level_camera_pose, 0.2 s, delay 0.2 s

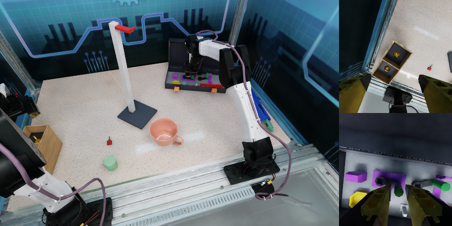R 127 656 859, -2 93 37, 100 0 6, 31. L -476 466 373, -16 97 20, 80 0 60, 93. Camera 694, 0 75 66, 100 0 0
R532664465498593537600500506031 L381616343484597520580500560093

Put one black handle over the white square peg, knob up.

R532661465498593537600500506000
